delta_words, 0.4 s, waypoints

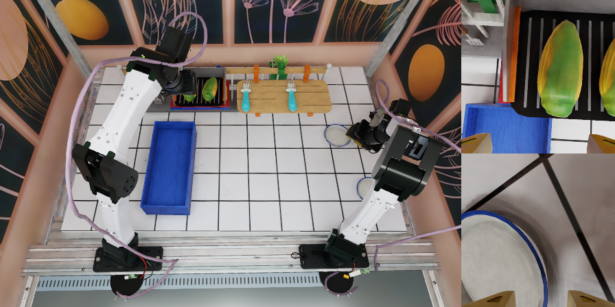R 434 912 564, -25 87 43, 80 43 -41, 29. L -152 671 594, -1 84 54, 100 -2 5, 48. Camera 945, 0 88 48, 100 0 0

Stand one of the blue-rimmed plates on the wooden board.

R left 3 down 16 tipnear 1 cw 1 close 1 L right 0 tipaway 0 open 1
